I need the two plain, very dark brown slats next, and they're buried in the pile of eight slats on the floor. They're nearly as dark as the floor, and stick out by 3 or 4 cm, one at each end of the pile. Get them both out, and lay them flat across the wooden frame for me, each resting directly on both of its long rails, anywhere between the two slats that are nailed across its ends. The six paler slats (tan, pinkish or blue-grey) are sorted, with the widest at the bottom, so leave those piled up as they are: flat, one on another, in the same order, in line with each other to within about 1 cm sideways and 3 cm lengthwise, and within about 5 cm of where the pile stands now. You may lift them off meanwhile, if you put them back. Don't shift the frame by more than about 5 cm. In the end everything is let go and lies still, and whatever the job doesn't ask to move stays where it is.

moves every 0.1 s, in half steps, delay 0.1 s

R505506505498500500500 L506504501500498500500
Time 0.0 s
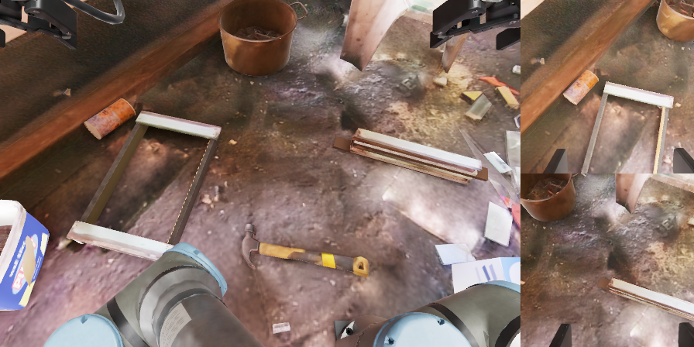C559 R570570343497587550600503502088 L428571341498587549600502502087

R509512507494498501500 L512506502498496500500
R530536527479496503500 L537522507494486499500
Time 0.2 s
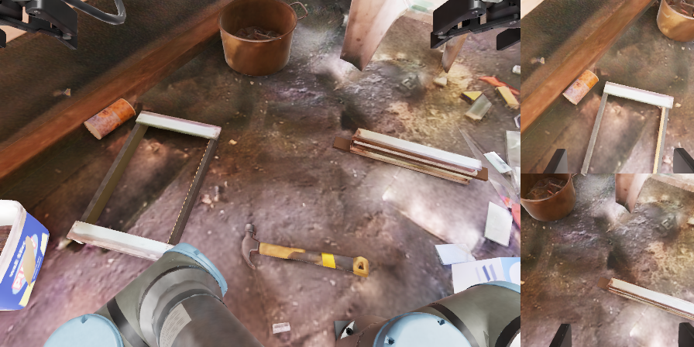C559 R571571343497587549600503502088 L429572341497587548600502502087

R548556543467494503500 L559536513490478499500
R572582563453494503500 L586554519488470498500
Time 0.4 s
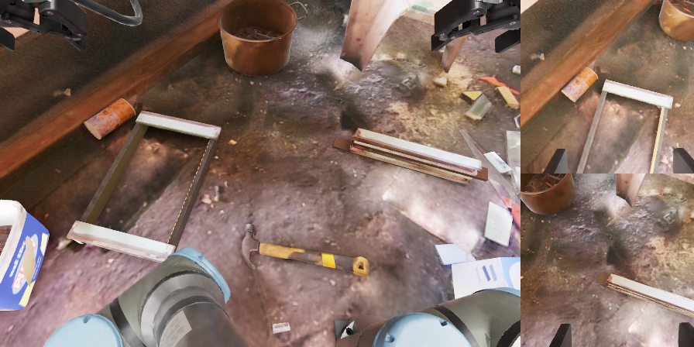C559 R574574346495590543600504503088 L432574341495588546600502507087

R579594570449492505500 L596560520486466498500
R586600575443492506500 L604564521484464496500
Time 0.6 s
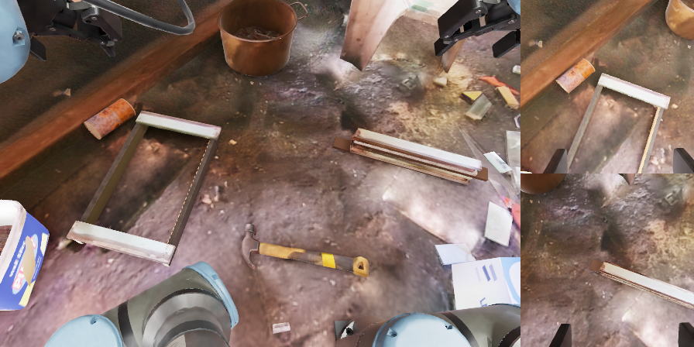C559 R580582351493596529600505505088 L440579343492590542599501517087

R584600575445492504500 L604564521484464496500
R584598575443494504500 L604564521485464494500
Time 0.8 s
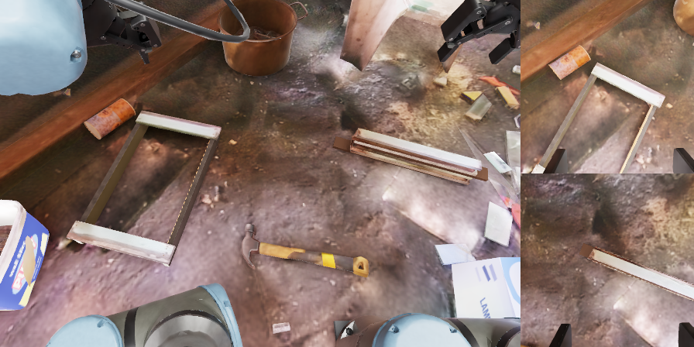C559 R588591358491599511599508506088 L450585345488592536596501528087

R584600575445494504500 L606562522487464494500
R583594571445494502500 L598558520487464494500
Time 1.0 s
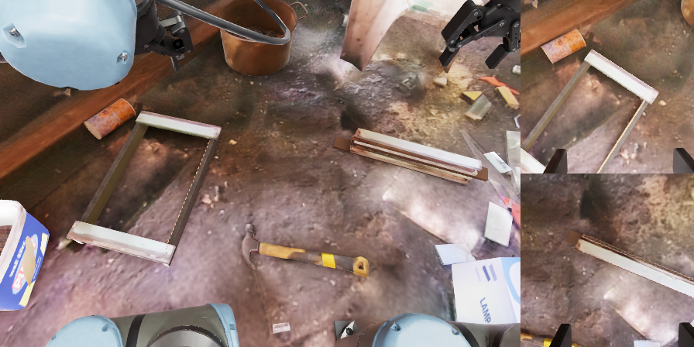C559 R596600365490599493599510506088 L459591347486594530592501539087

R579590566449494501500 L594556518489466494500
R558564549464496501500 L569540514491476495500
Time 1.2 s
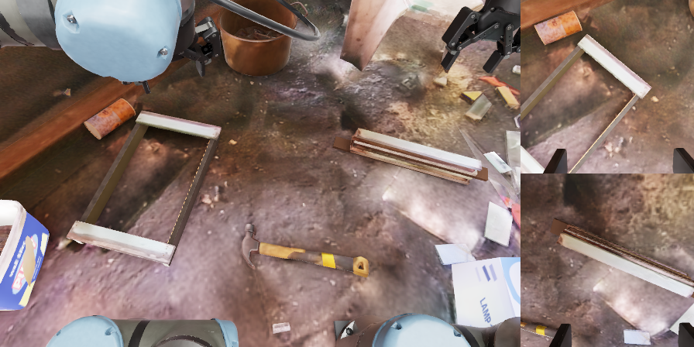C559 R603609371490596476599512506088 L468596349485596525587501549087

R539544534476498500500 L547528509495484495500
R516518514490500501500 L519510505498494498500
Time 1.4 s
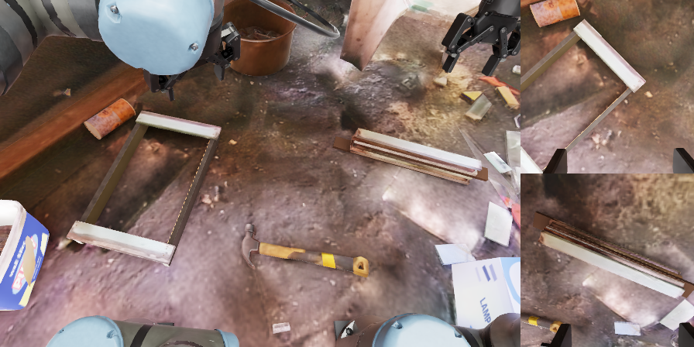C559 R608615376490593465599513506088 L474600350485597521583501555087

R509510507 L510504503
hold
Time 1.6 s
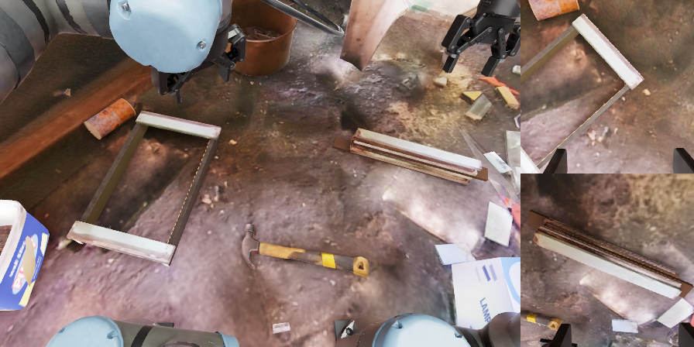C559 R610616377490592462599513506088 L476601350485597520582501557087

hold
hold
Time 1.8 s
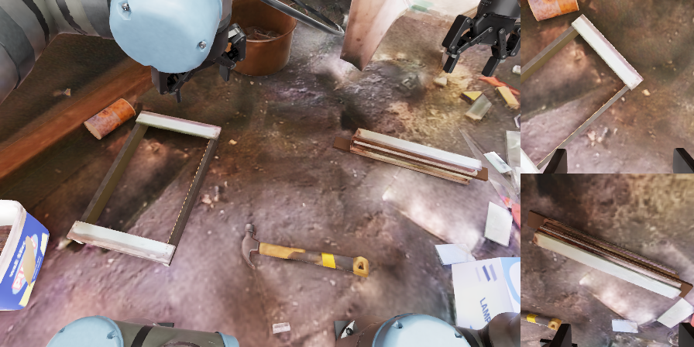C559 R610616377490592462599513505088 L476601350485597520582501557087

hold
R498504500502494500500 L506502501498496500500
R494508497502490498500 L514506502498494500500
R483522489510468497500 L544526506495482495500
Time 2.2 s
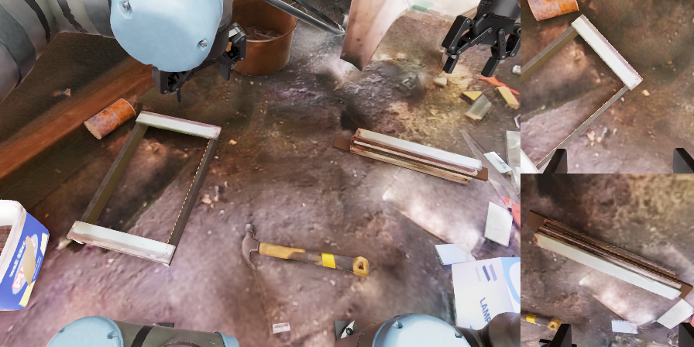C559 R610617377490592462599514507088 L477601350485597520582501558087

R472534486516450498500 L569542510493474493500
R461548478526428500500 L599558514490462488500
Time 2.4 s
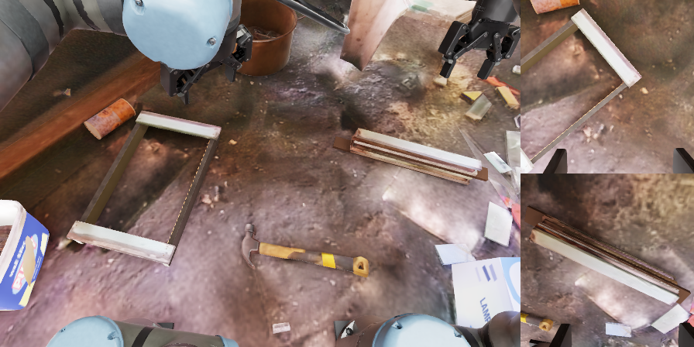C559 R608619376495593464598512518088 L481603351485597517578501562087

R457556476528422502500 L611566514488458488500
R453560473529416506500 L619570517488454486500
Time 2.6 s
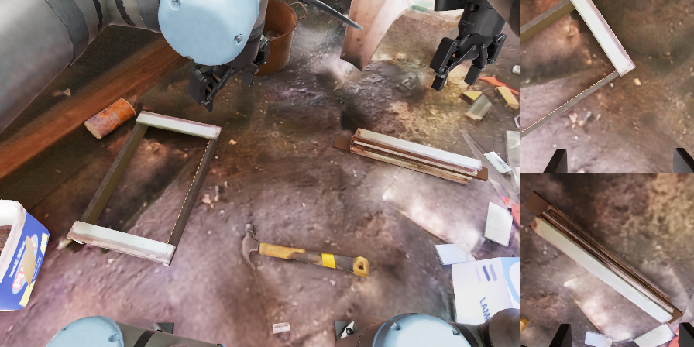C559 R605624374502596471591510540088 L490609352487598512570501571087

R453560473527416508500 L621572518488454484500
R453558475527418512500 L619568517490454484500
